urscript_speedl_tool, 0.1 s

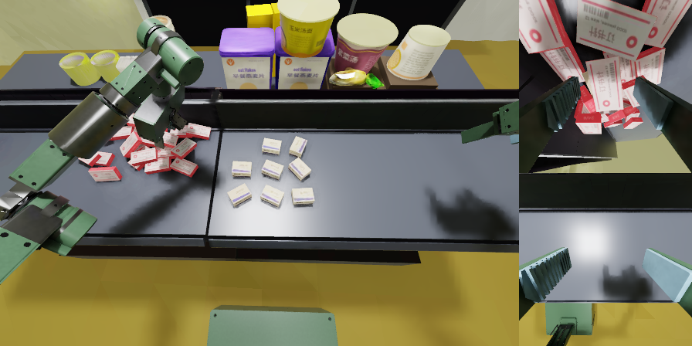R 447 329 248, 1 93 37, 100 0 -3, 86. L -273 458 365, -34 94 4, -24 -4 -97, 64. Base. Head 14 41. Camera 520, -2 89 46, 100 2 0

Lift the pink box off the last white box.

speedl(in_tool([0.000, 0.000, 0.000, 0.00, 0.00, 0.00]), a=5) # right
rq_move(0) # right
speedl(in_tool([-0.004, 0.003, 0.020, 0.00, 0.00, 0.00]), a=5) # left
rq_move(69) # left
set_base([0.000, 0.000, 0.00])
set_head([0.00, 0.00])
